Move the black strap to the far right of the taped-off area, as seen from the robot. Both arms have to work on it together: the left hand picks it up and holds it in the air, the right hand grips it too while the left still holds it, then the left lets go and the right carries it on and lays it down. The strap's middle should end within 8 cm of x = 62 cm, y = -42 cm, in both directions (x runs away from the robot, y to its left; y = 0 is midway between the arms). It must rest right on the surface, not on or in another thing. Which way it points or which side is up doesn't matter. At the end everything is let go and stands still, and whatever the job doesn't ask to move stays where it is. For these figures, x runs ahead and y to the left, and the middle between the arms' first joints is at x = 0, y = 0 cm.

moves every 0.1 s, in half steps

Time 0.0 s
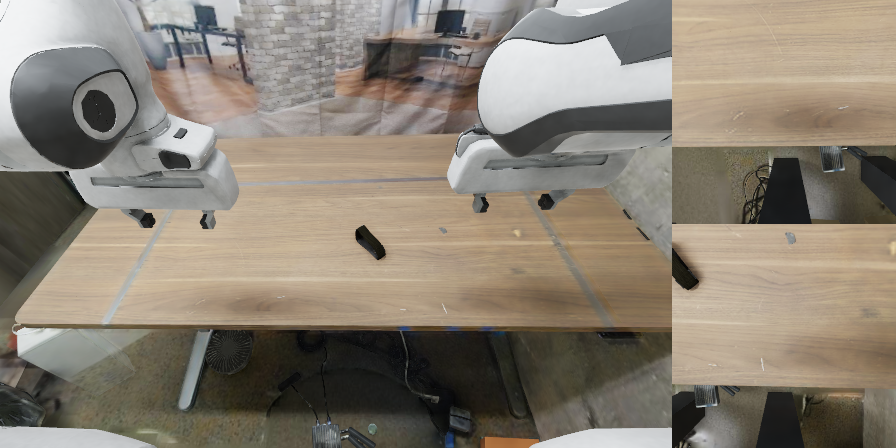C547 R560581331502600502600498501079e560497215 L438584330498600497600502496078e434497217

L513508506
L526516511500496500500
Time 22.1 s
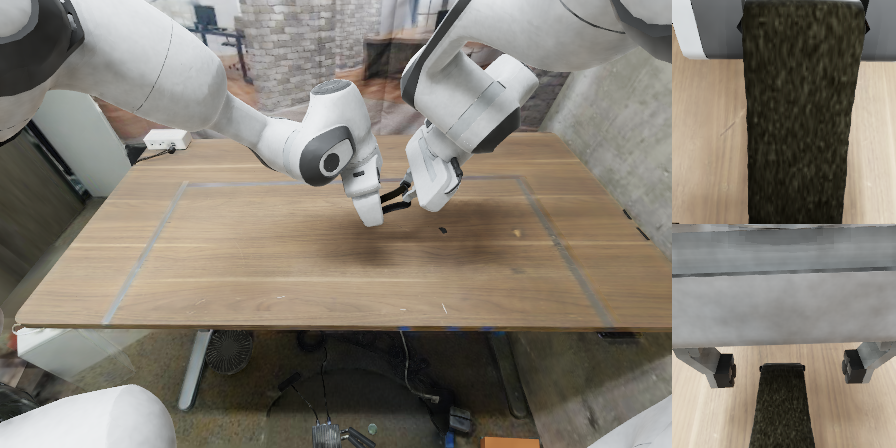C547 R531613377448586500501501600024e550498282 L518625379531595501501500400076e427519311

R500506506 L506498502
R519506507502504499500 L493488502
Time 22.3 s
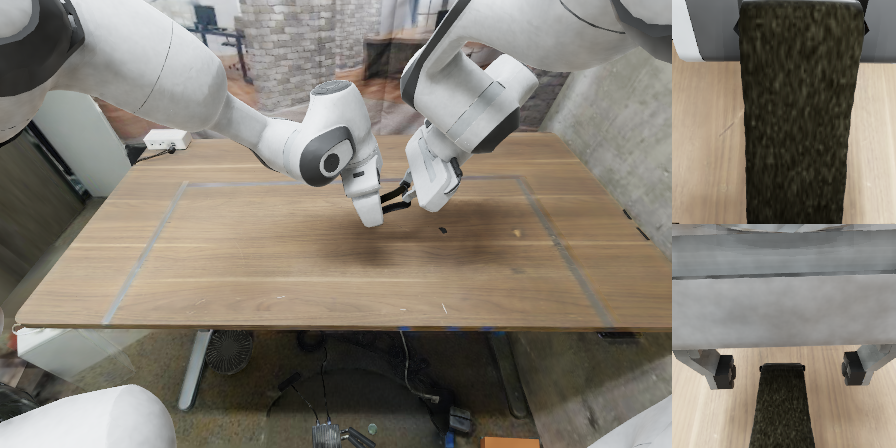C547 R531613377448585500501501600024e550498282 L519625379531595501501500400076e427519312

R535506508502508501500 L479478502
R578510511505520505500 L446454501
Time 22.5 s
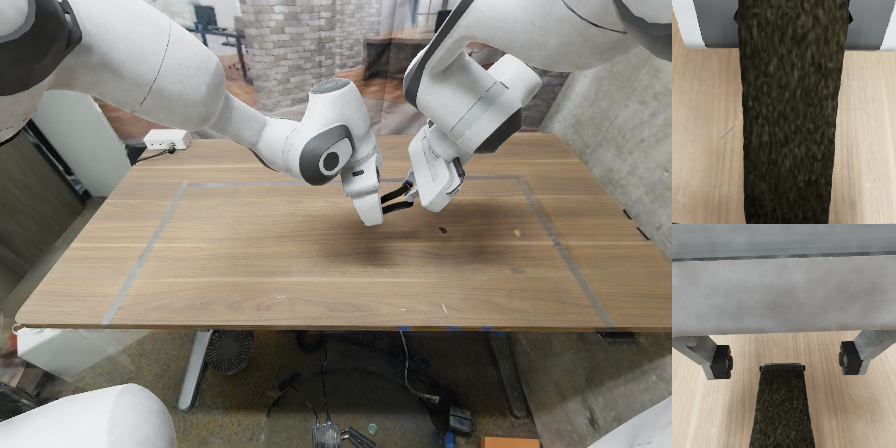C547 R534613378449586501503501600024e550498282 L518623380533595501500501400076e425519311

R615512513507532512500 L413434499
R644518521511550520500 L393426495
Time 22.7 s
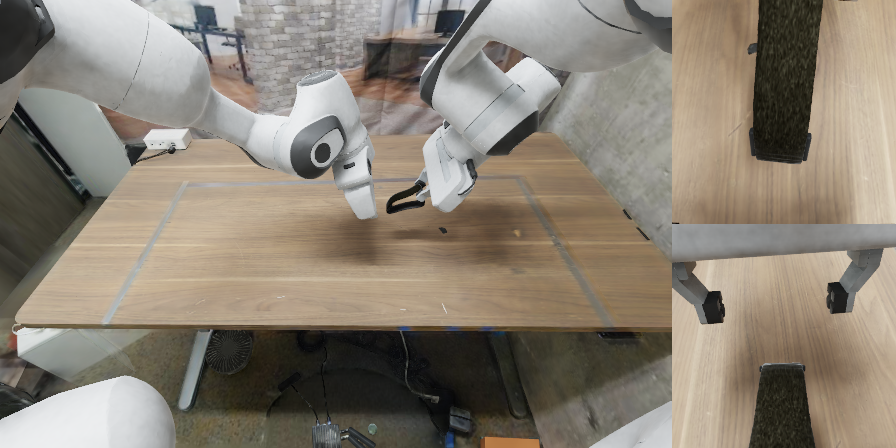C547 R539614379448585504509501600024e552498283 L516621380535594500500500400076e423518310

R661522526514560525500 L384424491502500507500
R663532533515568527500 L405440484503500511500
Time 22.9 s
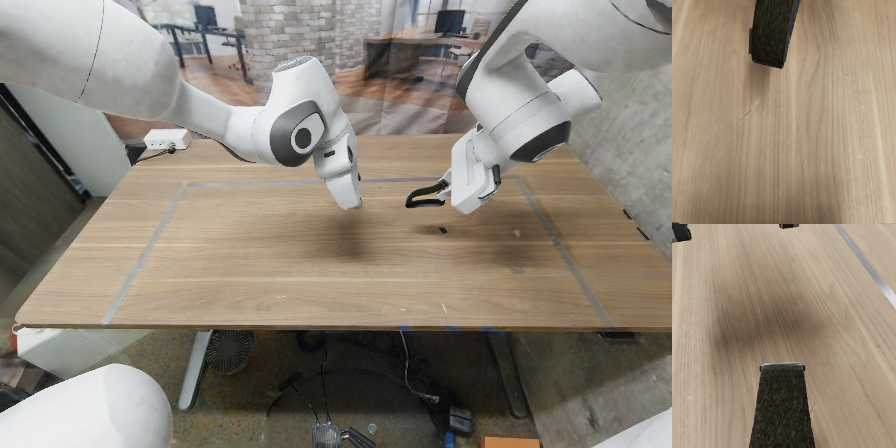C547 R555615380443580518529499596024e556498284 L506614382537593500500500400076e416515305

R659540540515570527500 L429456478503500513500
R654552549516570525500 L457476476501500513500
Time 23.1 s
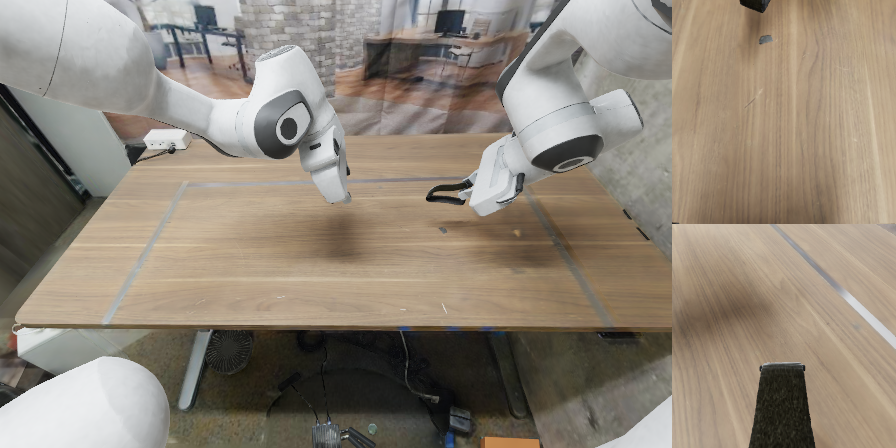C547 R567616382442575533548498588024e559499286 L502610382537593501500501400076e413513302

R653562555514568525500 L477490477501500513500
R655572564513556520500 L484496481501500511500
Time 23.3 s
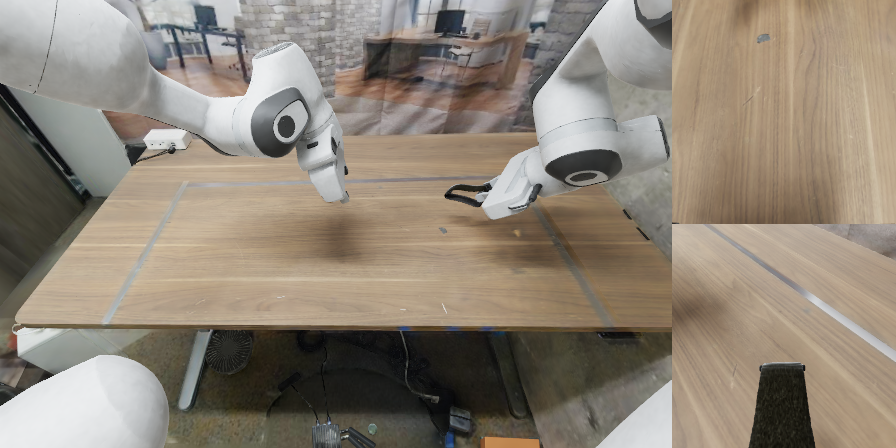C547 R579620384445570545564499577024e561502290 L501610381537593500500500400076e413512301

R656580575512546518500 L486498484501500511500
R650592581509528511500 L485498487501498511500
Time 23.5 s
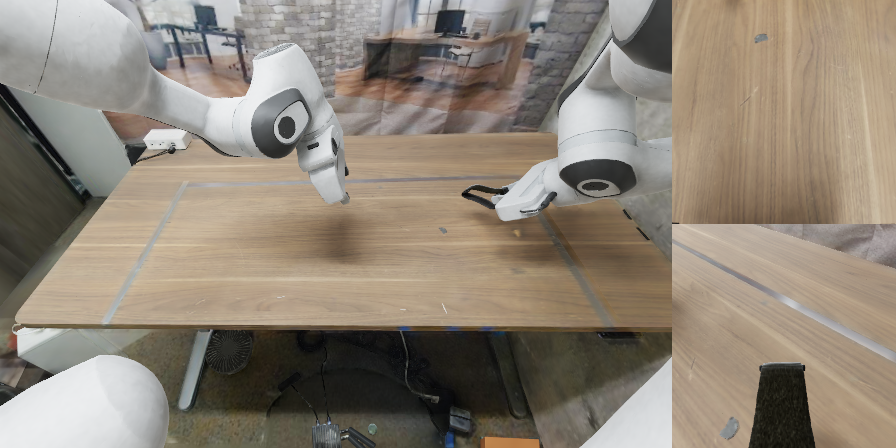C547 R590624386448567553573502568024e564506296 L501610381536593500500500400076e413512300

R639604582507512504500 L484496489501498511500
R608608576506502500500 L484496491501498511500
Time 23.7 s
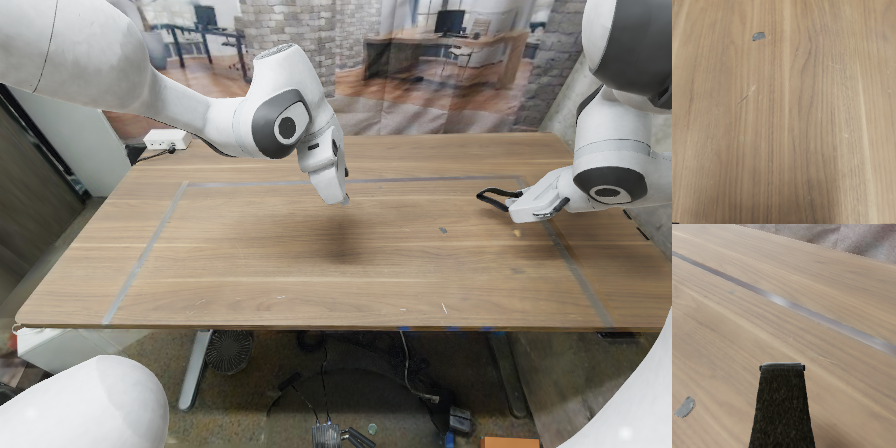C547 R599629388450566556576503565024e566510301 L501610380536593500500500400076e413512300

R579604568507498498500 L485496494502498509500
R547590557507496498500 L488496499502498507500
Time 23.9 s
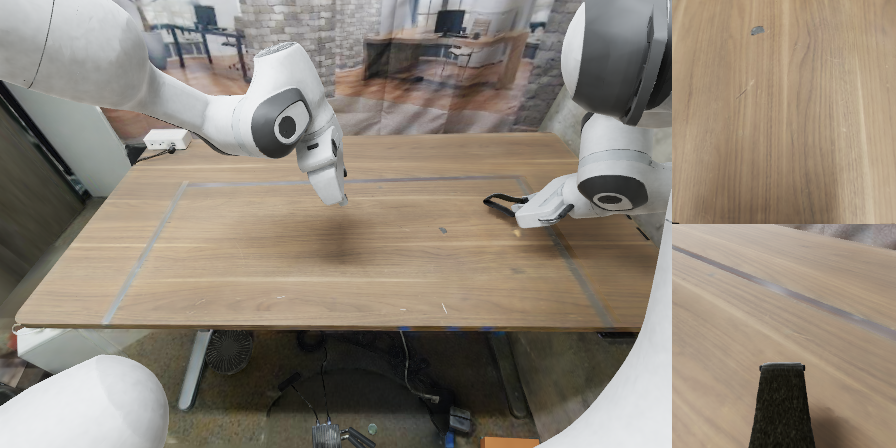C547 R607638392450566556576503565024e569518309 L500609379533594500500500400076e415510298

R528574549507496498500 L492498500
R515552542509496498500
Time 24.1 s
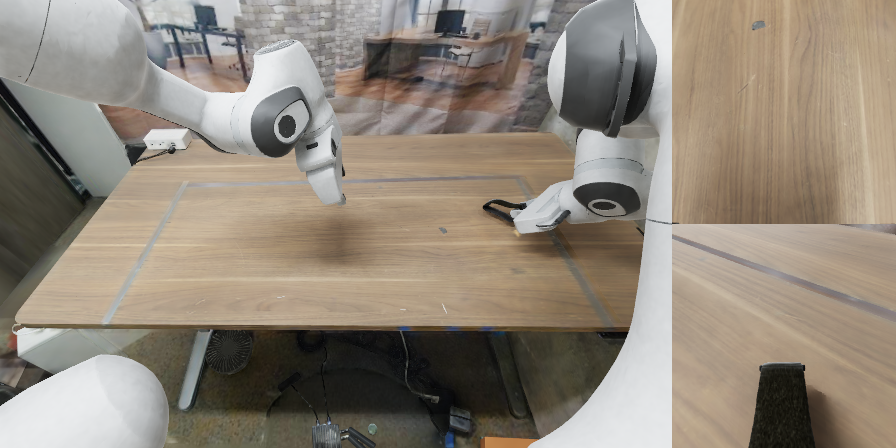C547 R608644393450567555576504565024e571523313 L499609379532595501500501400076e416508297

R513538537511498499500
R510522532511498499500 L503504503
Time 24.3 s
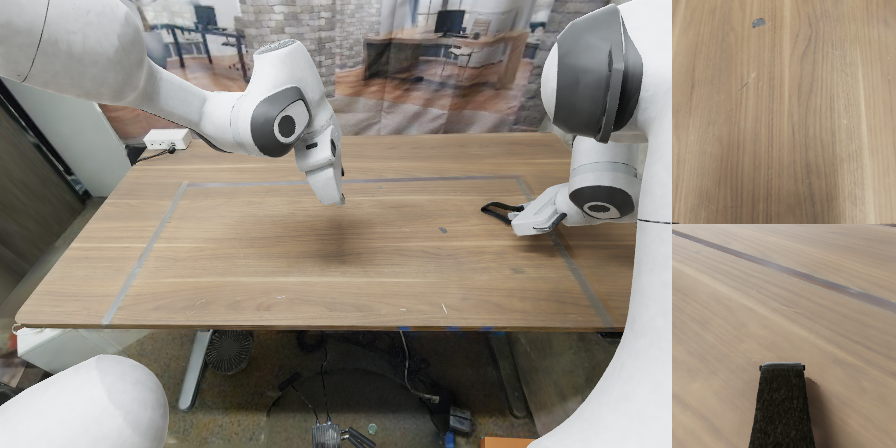C547 R608646394450567555576503565024e571525314 L499609379531595501500502400076e416508297

R511512528511498499500 L503504503
R510510524509498498540 L506502502
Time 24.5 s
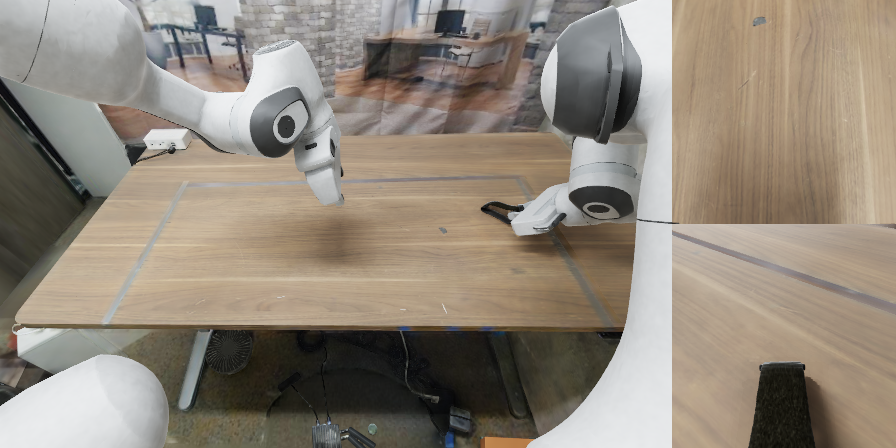C547 R608646394450567555576503565030e571525314 L498609379531595501500501400076e416508297

R510510524509498498540 L508502502
R508510523509498498540 L508502502
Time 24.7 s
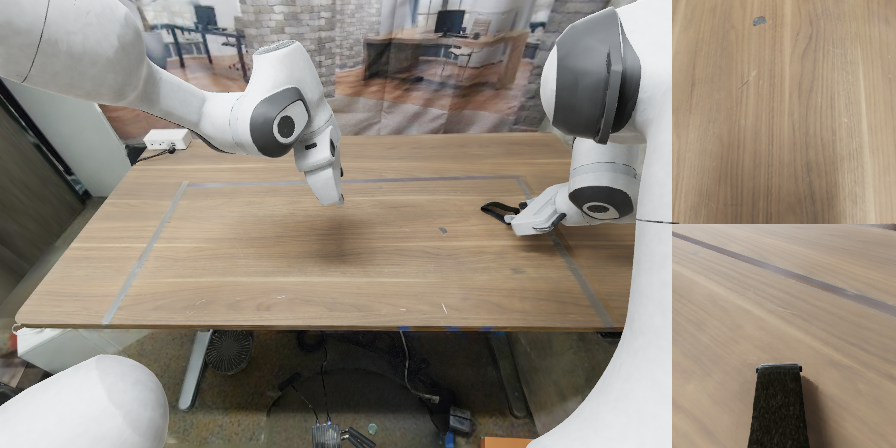C547 R609646395450566556576502565063e571526315 L498609379531595501500501400076e416508297

R509510521508498500520 L508502502
R506508514504498499508 L508502502
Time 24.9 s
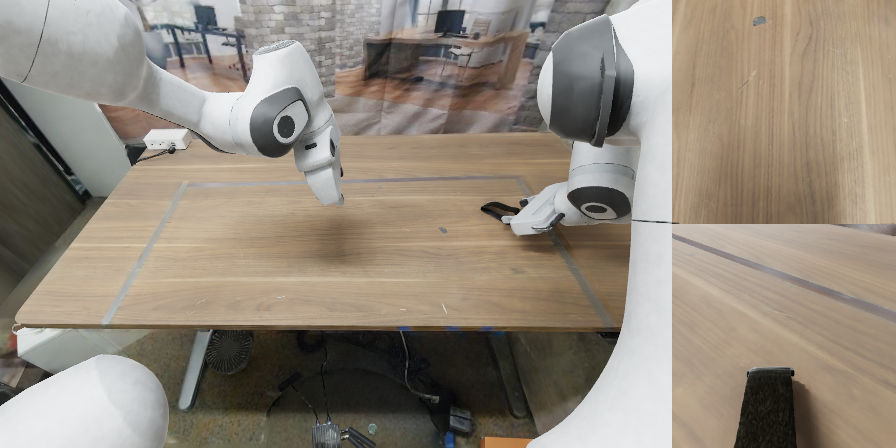C547 R609647397450565557576501565075e571527316 L498609379531595501500501400076e416508297

R506506508 L508502502
R503500503 L508502502
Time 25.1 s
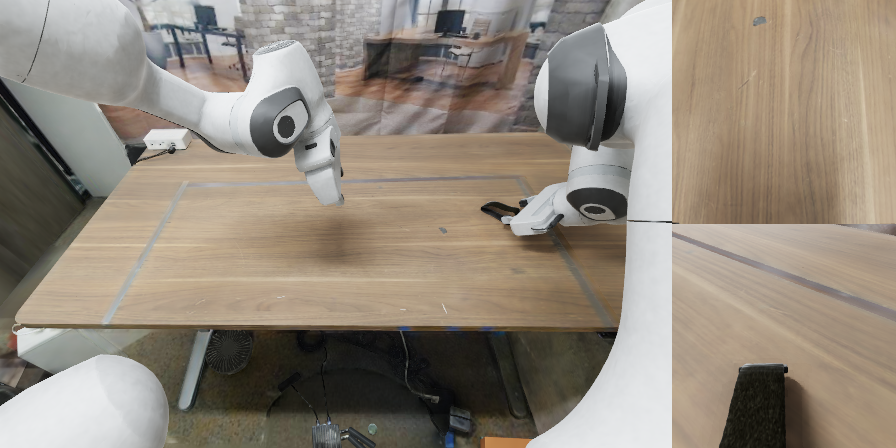C547 R609648397450565557575501566075e572528316 L498609379531595501500501400076e416508297

R500494500 L508502502
R507484490 L506500502
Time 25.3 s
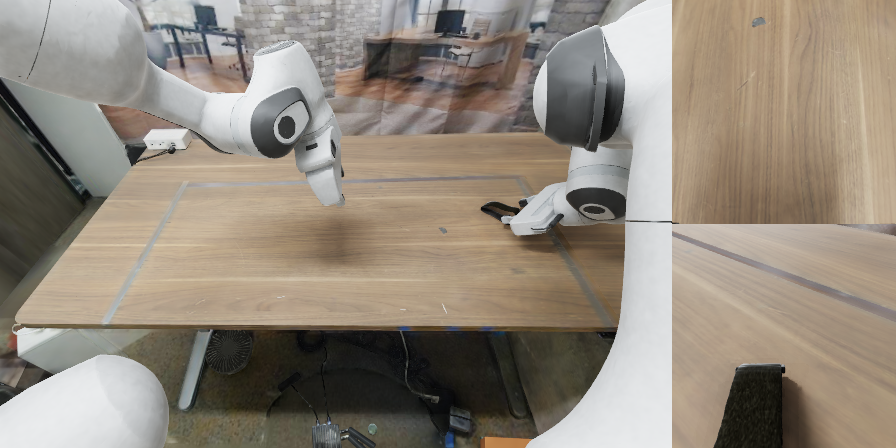C547 R610648398450565557575500566075e572529317 L499609379531595501500501400076e416508297

R516478480 L505500504
R533458455 L503498505
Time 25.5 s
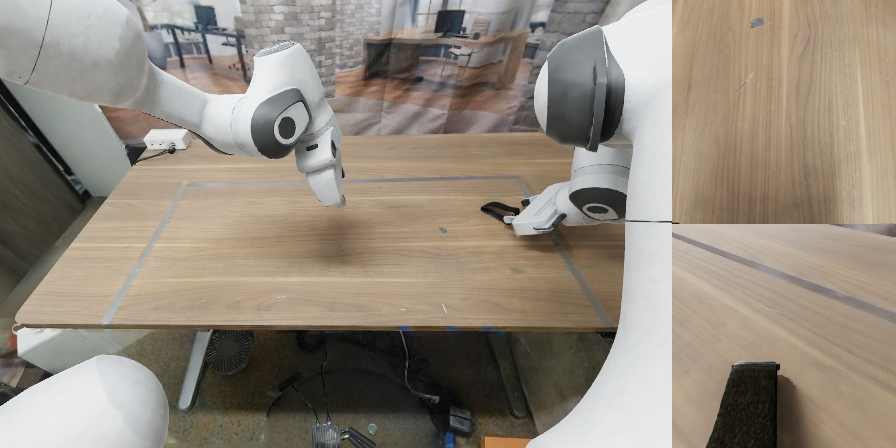C547 R612647397450565558575500566075e572529316 L499610379532595501500500400076e415509298

R548440432 L503496505
R550430418 L501496504
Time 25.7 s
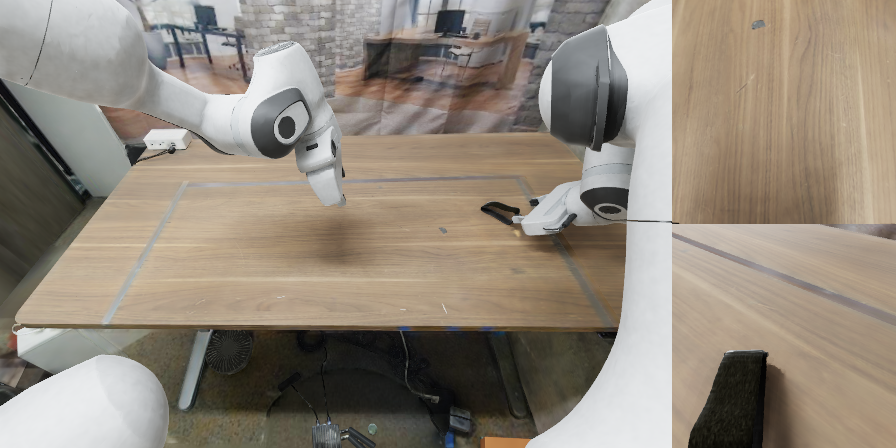C547 R617645395451565558576499565075e573528316 L499610379532595501501500400076e415509298

R546422409
R526432420
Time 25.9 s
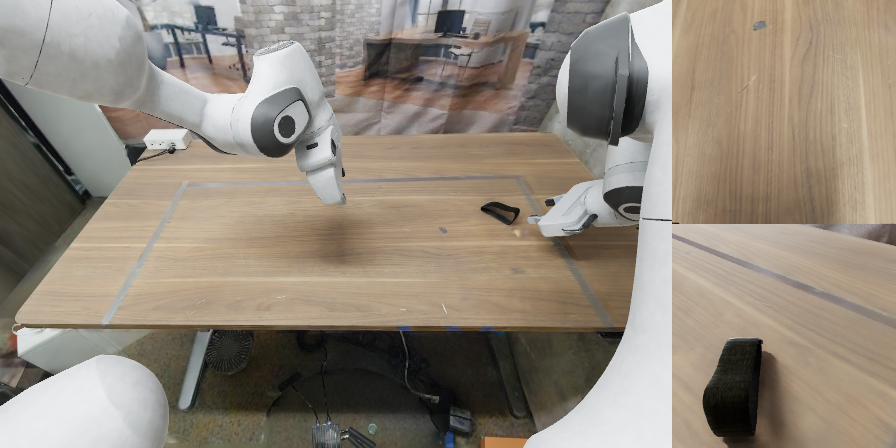C547 R622641390451565558576499565075e575525313 L499609379532595501501501400076e415509298

R508444434
R488462453
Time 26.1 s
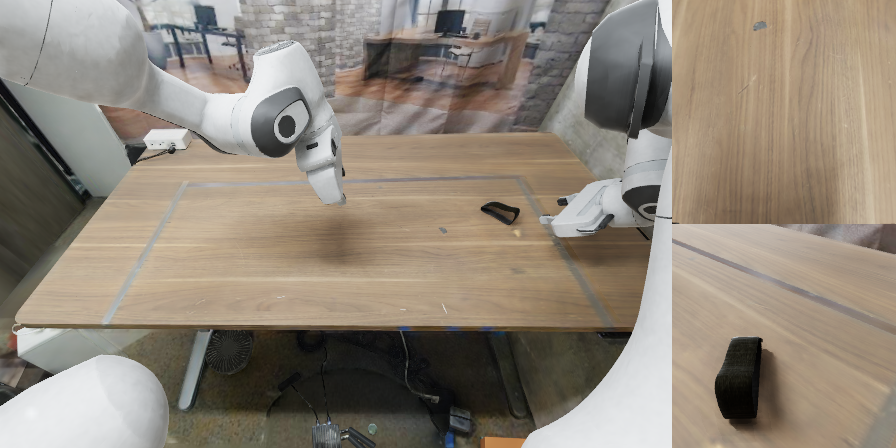C547 R625638387451565559576499565075e576522311 L499609379532595501501501400076e415509298

R479476465
R475484472
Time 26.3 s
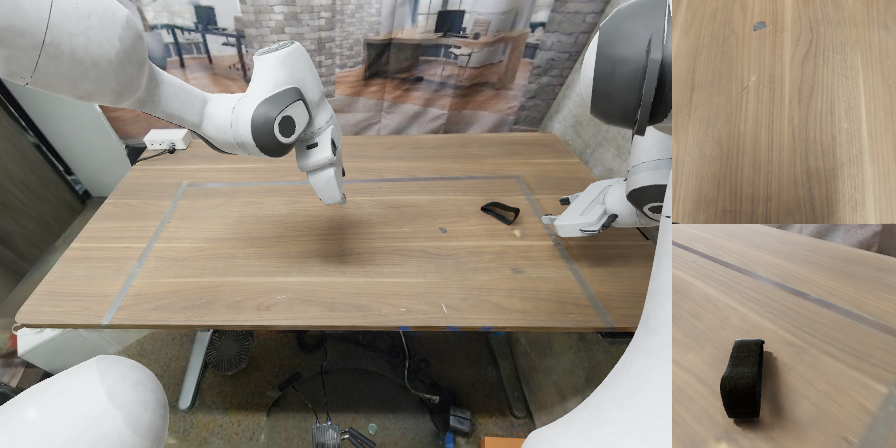C547 R625637386451564559576499565075e577521310 L499609379532595501501501400076e415509298

R476486473
R476486475
